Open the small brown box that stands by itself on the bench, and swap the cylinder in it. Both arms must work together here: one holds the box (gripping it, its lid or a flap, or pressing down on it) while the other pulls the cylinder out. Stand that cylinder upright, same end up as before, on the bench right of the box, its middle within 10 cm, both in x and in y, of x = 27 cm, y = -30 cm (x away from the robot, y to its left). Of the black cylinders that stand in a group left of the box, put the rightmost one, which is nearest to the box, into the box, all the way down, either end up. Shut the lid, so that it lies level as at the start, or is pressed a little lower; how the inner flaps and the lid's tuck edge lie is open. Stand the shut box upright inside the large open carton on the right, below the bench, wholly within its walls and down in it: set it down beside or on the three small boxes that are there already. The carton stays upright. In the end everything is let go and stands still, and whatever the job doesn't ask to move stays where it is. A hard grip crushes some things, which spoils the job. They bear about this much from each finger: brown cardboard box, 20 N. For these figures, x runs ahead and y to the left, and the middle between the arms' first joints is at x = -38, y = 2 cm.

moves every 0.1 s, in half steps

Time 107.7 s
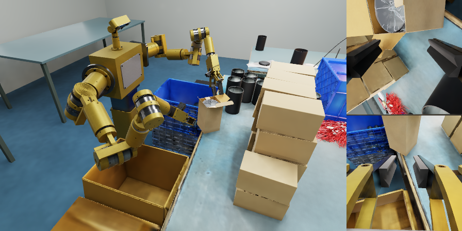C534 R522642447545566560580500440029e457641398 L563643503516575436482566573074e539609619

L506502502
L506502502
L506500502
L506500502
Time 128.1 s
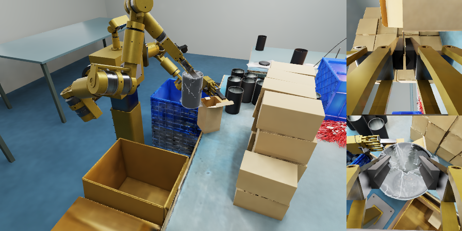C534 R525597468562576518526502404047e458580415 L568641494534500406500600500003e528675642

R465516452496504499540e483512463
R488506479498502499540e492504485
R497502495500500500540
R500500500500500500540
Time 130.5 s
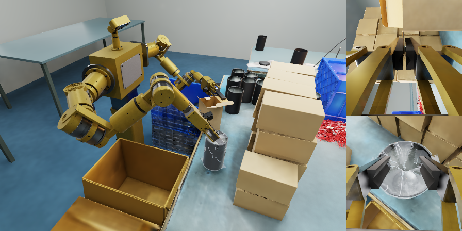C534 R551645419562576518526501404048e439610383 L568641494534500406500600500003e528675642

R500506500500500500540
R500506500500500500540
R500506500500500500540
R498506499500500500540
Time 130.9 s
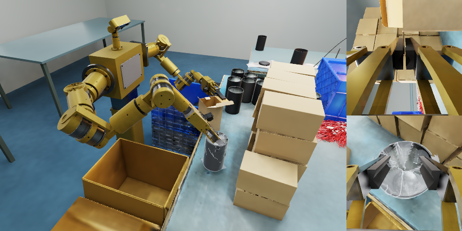C534 R551646419563576518526500404048e439611383 L568641494534500406500600500003e528675642

R500506500500500500540
R500506500500500500540
R500506500500500500540
R498506499500500500540
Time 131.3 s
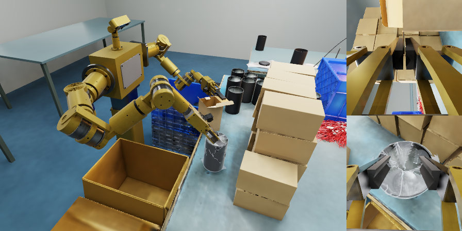C534 R551647419563576518527500404048e439611383 L568641494534500406500600500003e528675642

R498506499499500502540
R501506498499500502540
R503504499500500500540
R500504500500500500540
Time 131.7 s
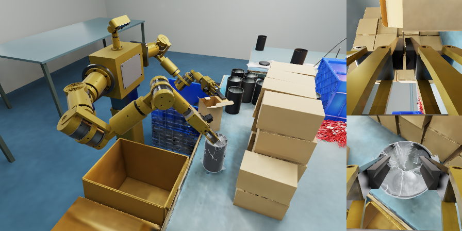C534 R551648419562576517527500404048e438611383 L568641494534500406500600500003e528675642

R500502500500500500540
R500502500500500500540
R500502500500500500540
R500500500500500500540
R500500500500500500481
R500500500500500500481
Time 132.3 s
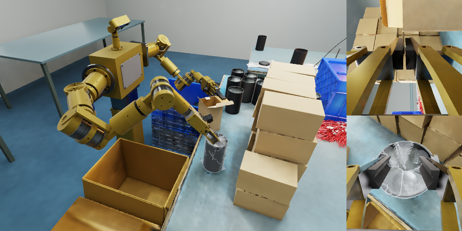C534 R551648419562576518527500404040e439611383 L568641494534500406500600500003e528675642

R500500500500500500483
hold
hold
hold
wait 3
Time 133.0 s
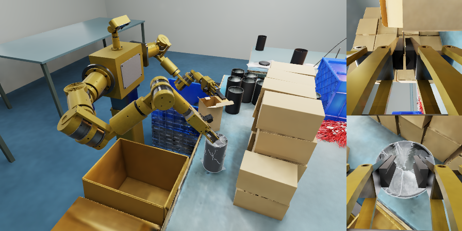C534 R551648419562576518527500404029e439611383 L568641494534500406500600500003e528675642

R498488499500500500477
R496476499500500500477
R496470499500500500487
R496470501
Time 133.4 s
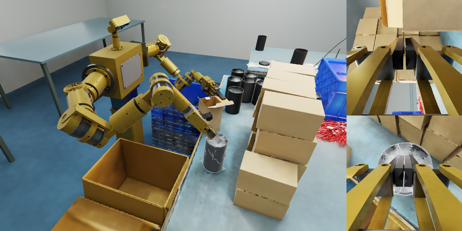C534 R550646419562577517527500404001e439610383 L568641494534500406500600500003e528675642

R497474501501500498505
R498474499501500498505
R496472499
R496470501
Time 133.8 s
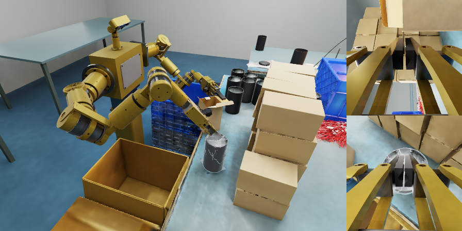C534 R549640419562576518527501404002e440608384 L568641494534500406500600500003e528675642

R496470501
R498474499
R500484500
R500494500
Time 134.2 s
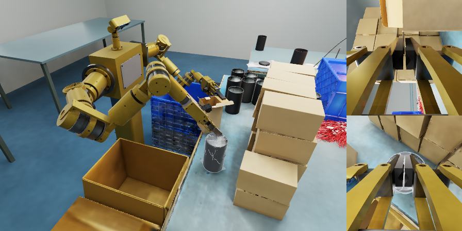C534 R548636419562576518527500404002e440605385 L568641494534500406500600500003e528675642

hold
hold
hold
L500500500500500500528
L500500500500500500528
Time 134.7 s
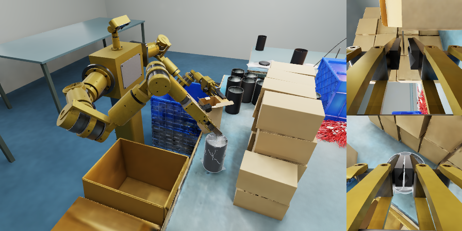C534 R548636419562576518527500404002e440605385 L568641494534500406500600500012e528675642

L500500500500500500518
hold
hold
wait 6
L504498501499500502500e501500498
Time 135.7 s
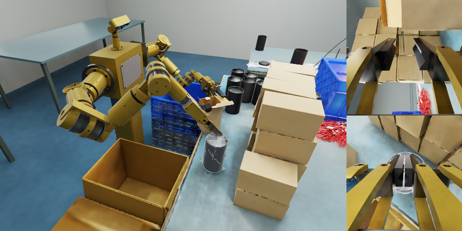C534 R548636419562576518527500404002e440605385 L568641494534500406500600500029e528675642

L513494504499496510500e501496496
L528488510496492518500e507490492
L538482513494488525500e510484489
L551480519495484534500e512478483
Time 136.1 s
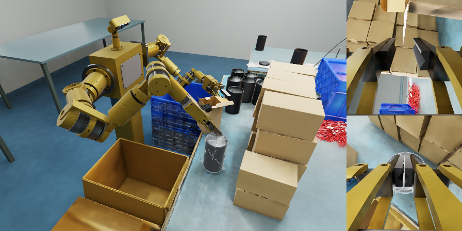C534 R548636419562576518527500404002e440605385 L575641496541505409483599497029e530673641

L553474524493482540500e515474480
L556470529489480545500e518470479
L554472533486478548500e518468479
L550472540485476552500e518464477
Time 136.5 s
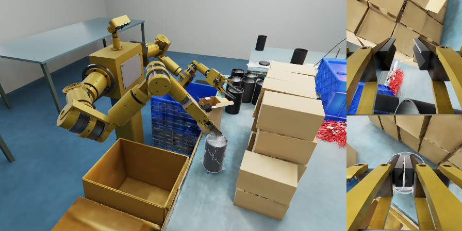C534 R548635419562576518527500404002e440605385 L588637504552515416450585484029e533666636

L542476544484474554500e519460475
L533474545482474553500e517458474
L524478548482474553500e517456476
L518482553485472552500e517456476
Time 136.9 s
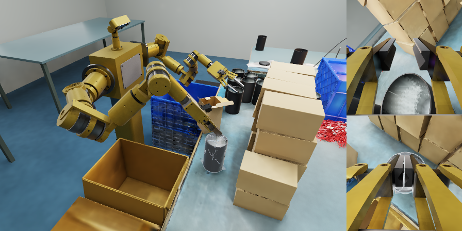C534 R548635419562576518527500404002e440605385 L595635515560529426425554461029e537658631

L509484554486474548500e514456477
L500482551483474545500e513458481
L495488551484474541500e510460482
L492490548488476536500e508462482
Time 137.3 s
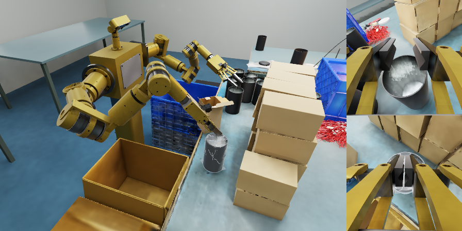C534 R548635419562576518527500404002e440605385 L595634527562543434423521441029e539650627

L489490545489478532500e508462484
L487490538491482527500e506468487
L489492532493486521500e504474489
L490492522495490515500e503480492
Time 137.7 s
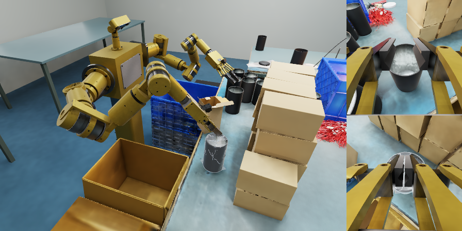C534 R548635419562576518527500404002e440605385 L593633535561551440429503430029e540644625

L494494511497494508500e502486494
L499496504e501494498
hold
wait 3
L504510495
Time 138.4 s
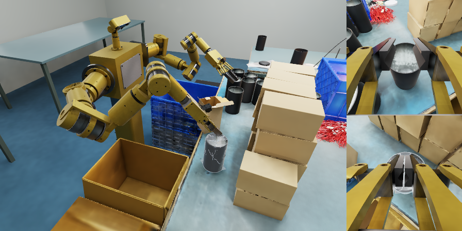C534 R548635419562576518527500404002e440605385 L592632536561552440430501429029e540643625

L508520490
L510526491
L509526492
L506518496
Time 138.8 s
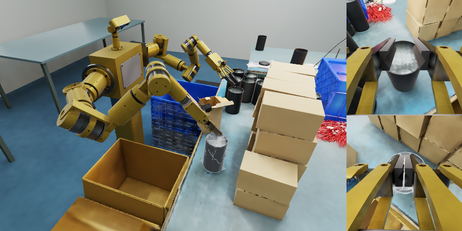C534 R548635419562576518527500404002e440605385 L593637533561552439429500429029e539646625

L504516495
L506516494
L506520494
L506518496
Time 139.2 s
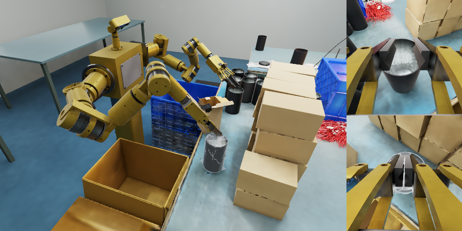C534 R548635419562576518527500404002e440605385 L594640531560552439429500429029e539648625

L504516495
L504514495
L504512495
L503508497
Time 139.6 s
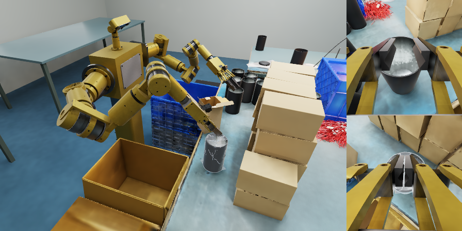C534 R548635419562576518527500404002e440605385 L594642530560552439429500429029e538649626

L503508499
L503508499
L503510499
L503508497
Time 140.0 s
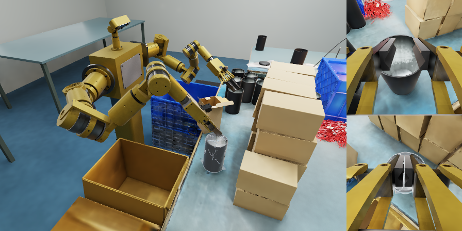C534 R548635419562576518527500404002e440605385 L595644529560552439429500429029e538650626

L504508499
L503506499
L503506499
L503506499
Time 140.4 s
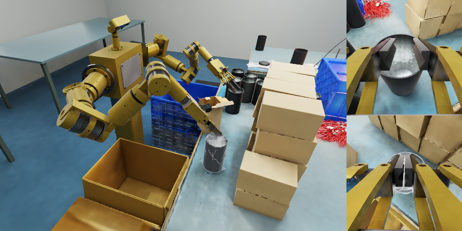C534 R548635419562576518527500404002e440605385 L596645529560552439429499429029e538651626

L503506499
L501506498
L503506499
L503504499
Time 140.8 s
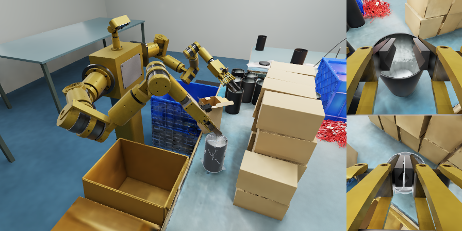C534 R548635419562576518527500404002e440605385 L596646529560552439429499429029e538651626

L503504499
L503506499
L502506501
L501504498
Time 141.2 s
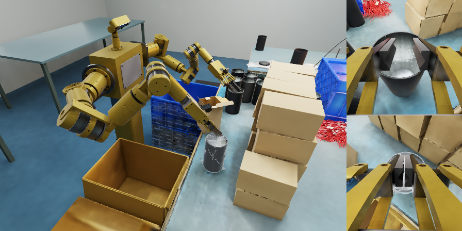C534 R548635419562576518527500404002e440605385 L596647528560552439429499429029e537652626

L501504498
hold
hold
hold
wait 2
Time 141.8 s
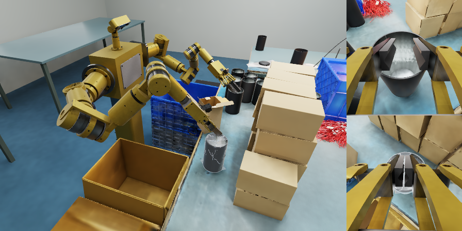C534 R548635419562576518527500404002e440605385 L597647528561552439430499429029e537652626

L500502500500500500540
L500502500500500500540
L502500501500500500540
L500500500500500500540
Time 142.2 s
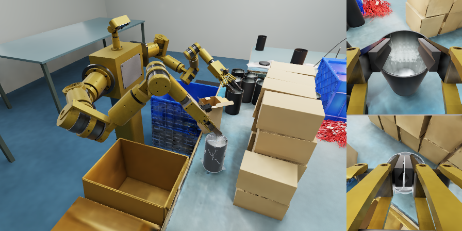C534 R548635419562576518527500404002e440605385 L597647528561552439429500429046e537652627

L500500500500500500540
L500500500500500500540
L500500500500500500540
L500500500500500500540
L500500500500500500540
L500500500500500500540
L500488500500500500540
L500476500500500500540
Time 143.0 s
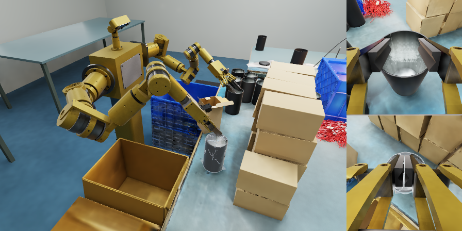C534 R548635419562576518527500404002e440605385 L597646529561552440430500429049e538651626

L500468500500500500540
L500468500500500500539
L501478498498500499539
L501490498498500499539
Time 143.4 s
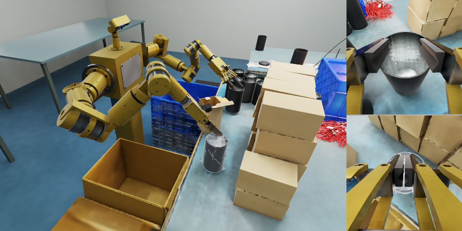C534 R548635419562576518527500404002e440605385 L597642529561552440430500429051e539647625

L500498500500500500539
L500500500500500500539
L500500500500500500539
L500500500500500500539
L501490496500502500539e503490497
L502464488501510503539e512464496
L499426478499520504539e521432494
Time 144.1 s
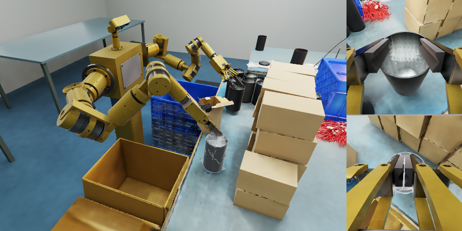C534 R548635419562576518527500404002e440605385 L597638527556554437426500433051e540642625

L491384471495526503539e524408498
L477354469490532503539e523392499
L457334471485538501539e518388504
L444330479482536498539e511396510
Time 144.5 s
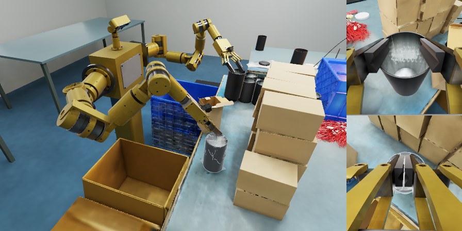C534 R548635419562576518527500404002e440605385 L589609520536550421411494455051e544623624

L445358488484530499539e505416510
L464408494490518499539e500444506
L487460500496506501539e499476502
L497488501498502499539
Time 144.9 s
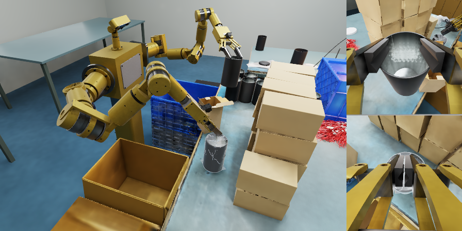C534 R548635419562576518527500404002e440605385 L582593518526544414406492467051e544612626

L500498500500500500539
L500500500500500500539
L500500500500500500539
L491504484499498502539e496506492
L459508442495496503539e486516474
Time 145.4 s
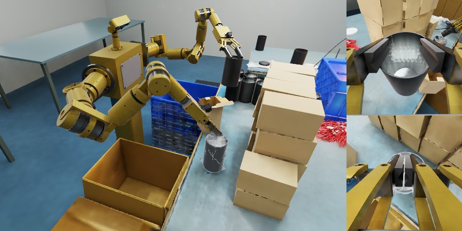C534 R548635419562576518527500404002e440605385 L583592518527543414406491466051e544612626

L418516400490496503539e475530456
L380524379488502504539e468538445
L368526390488506504539e467536449
L402522429492506504539e475524466
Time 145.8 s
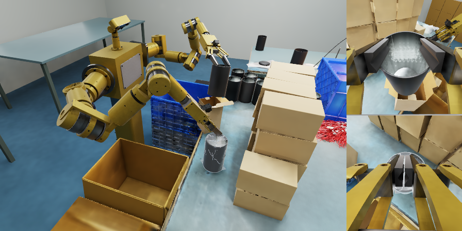C534 R548635419562576518527500404002e440605385 L559596494526536410407484467052e538619616

L455514470499504502539e490510486
L490504492500502500539
L500498500500500500539
L500500500500500500539
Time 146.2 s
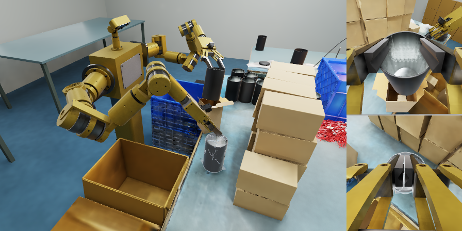C534 R548635419562576518527500404002e440605385 L554597491524536410407483468052e537620613

L500500500500500500539
L500500500500500500539
L500500500500500500539
L500502500500500500539
L500500500500500500539
L500500500500500500539
L500498500500500500539
L501512498500500500539
L503524499500498500539
L503530499502498501539
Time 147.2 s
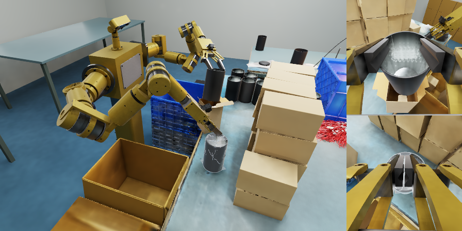C534 R548635419562576518527500404002e440605385 L555599491525536410407484468052e537622614

L501520498502500501539
L500516500500500500539
L501518503500500500539e511508516
L502514507500500500539e514502522
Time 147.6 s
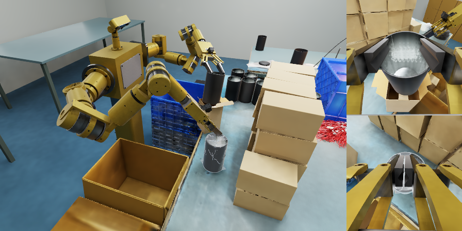C534 R548635419562576518527500404002e440605385 L555603491525536410407484468052e538625615

L509506511501498498539
L507504511500500500539
L505502510500500500539
L506500508500500500539
